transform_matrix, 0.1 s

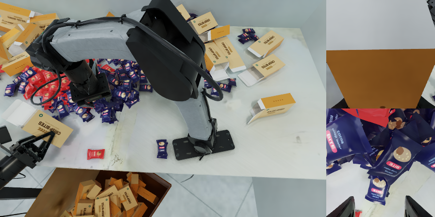R 180 -91 103, -1 -1 -100, 17 -98 1, 50. L 103 73 87, 71 -69 -17, -45 -62 64, 40. Camera -121 -246 599, 43 -7 -90, -18 -98 -1
right matrix: 0.985 0.175 -0.011 0.180 0.175 -0.985 -0.011 -0.091 -0.013 0.009 -1.000 0.103; gripper: 0.050
left matrix: 0.542 -0.452 0.709 0.103 0.376 -0.623 -0.685 0.073 0.752 0.638 -0.168 0.087; gripper: 0.040

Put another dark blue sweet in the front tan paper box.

right matrix: 0.993 0.117 -0.011 0.179 0.116 -0.993 -0.028 -0.090 -0.014 0.026 -1.000 0.102; gripper: 0.051
left matrix: 0.542 -0.452 0.708 0.103 0.377 -0.623 -0.686 0.073 0.751 0.639 -0.168 0.087; gripper: 0.038
